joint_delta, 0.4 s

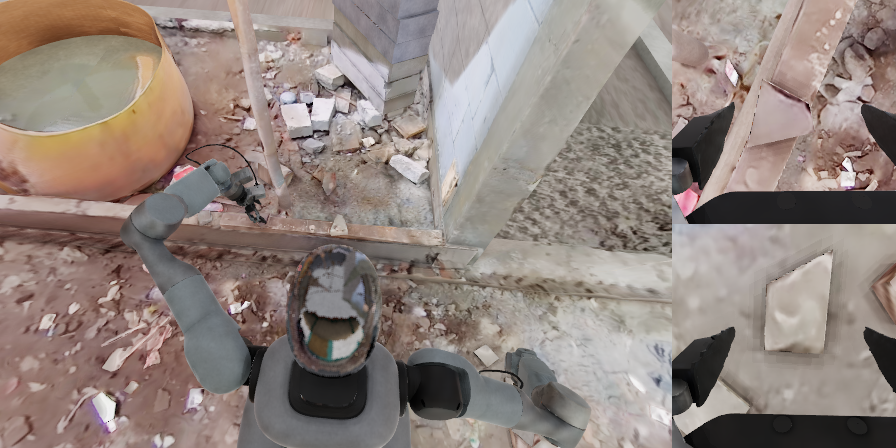R joints -71 23 -8 58 161 7 33, 119 -733 77, -8 -33 -94, -97 23 0, 92. L joints -51 -50 120 -62 -74 9 51, 604 322 407, 15 -34 -93, -91 -41 0, 91. Camera -102 -3 1540, 52 3 -85, 9 -100 2

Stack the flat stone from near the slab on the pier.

R484509533499481496509501 L522512476543537473542501
